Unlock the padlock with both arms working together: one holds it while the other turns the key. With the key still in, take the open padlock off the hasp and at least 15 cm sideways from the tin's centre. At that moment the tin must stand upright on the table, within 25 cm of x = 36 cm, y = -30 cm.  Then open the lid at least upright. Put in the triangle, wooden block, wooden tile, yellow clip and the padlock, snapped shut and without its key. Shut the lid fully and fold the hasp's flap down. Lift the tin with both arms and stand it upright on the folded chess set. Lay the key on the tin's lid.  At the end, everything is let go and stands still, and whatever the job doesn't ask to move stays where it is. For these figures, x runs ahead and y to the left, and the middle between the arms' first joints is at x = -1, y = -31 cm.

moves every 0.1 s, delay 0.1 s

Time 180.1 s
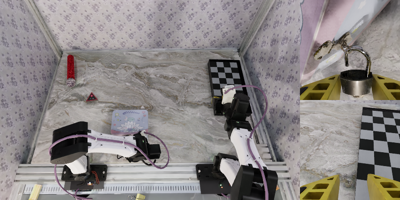C560 R585706375493550586600497509030 L470731325468584545554555436031

R482492501503491504500 L494490510516509512490
R483493501503491504500 L494490511516510511490
R482493501503491504500 L493490511516511512490
R483493501503491504500 L492490511516512513490
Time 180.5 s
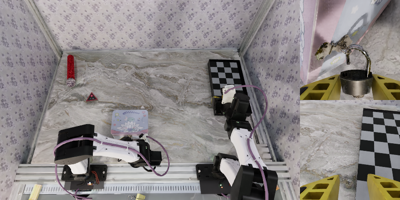C560 R585705376493549587599497510030 L471730325467576556544565438031

R482493501503491504500 L491492511516513513490
R482493501503491504500 L492492511516513512490
R483493501503491504500 L494492511515514512490
R483493501503491504500 L496492510515515511490
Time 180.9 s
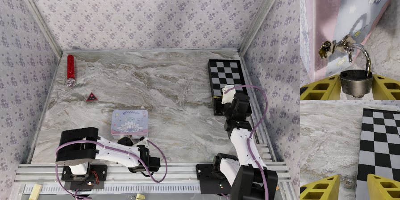C560 R585705376493549587599497510030 L471730326468569565535572440031

R483493501503491504500 L498492510515515510490
R483493501503491504500 L499492511515516509490
R483493501503491504500 L501492511514516508490
R484493501503492503500 L500492510514517508490
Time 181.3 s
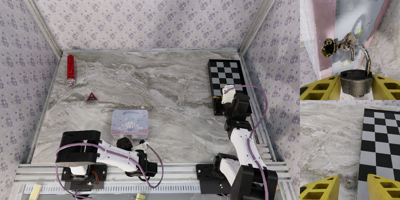C560 R584705376491549587599498511030 L470729327472560575522580444031

R487494501502494503500 L501492509513515507490
R491495500502496502500 L501492508512514505490
R493496500501496501500 L501491507510511503490
R493497500501497501500 L501491506509509503490
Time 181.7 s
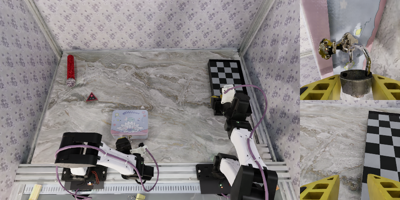C560 R583704376488548587599499514030 L469729327477555581512584447031

R493497500501497501500 L501491505507506502490
R494498500501497501500 L501491505506504501490
R494498500 L501491505506504501490
R494498500 L501491505506504501490
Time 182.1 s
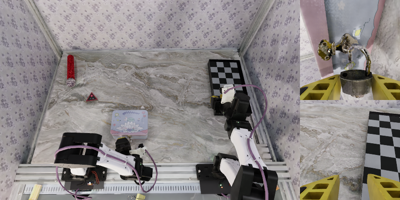C560 R582704376487547587599499515030 L469729328479553582508585447031

R494498500 L501491505506504501490
R494498499 L501491505506504501490
R495499499 L505491505506504501490
R495499499 L508491505506504501490
R495499499 L510492503504503501490
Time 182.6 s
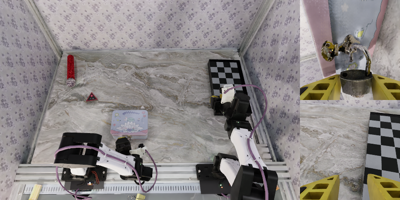C560 R582704376486547587599500516030 L469728328480552583507586449031

R496499499 L513493502504502501490
R496499499 L514494502503502500490
R496499499 L513494501503502501490
R496499499 L511495500503502503490
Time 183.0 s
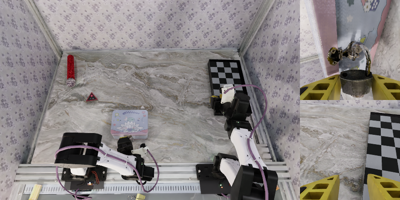C560 R582704376486547587599500516030 L472728328482551584508586449031

R496499499 L511495499503501503490
R496499499 L509495499503501503490
R497499500 L505495500503501503490
L502496501503501503490
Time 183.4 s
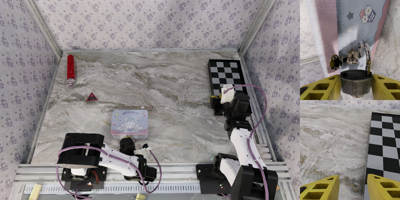C560 R581704376485547587599500517030 L474727328482551584508586449031

L502496501503501503490
L502496501503501503490
L502496501503501503490
L502496501503501503490
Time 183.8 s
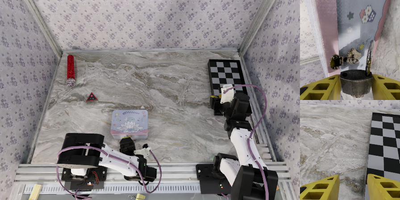C560 R581704376485547587599500517030 L474727328482551584508586449031

L502496501503501503490
L502497501503500502490
L501497501
hold
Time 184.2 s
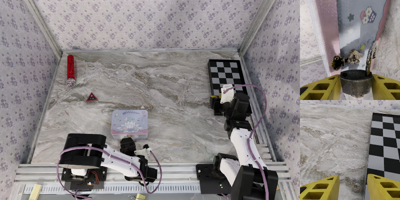C560 R581704376485547587599500517030 L475727328481549585505587451031

hold
hold
hold
hold
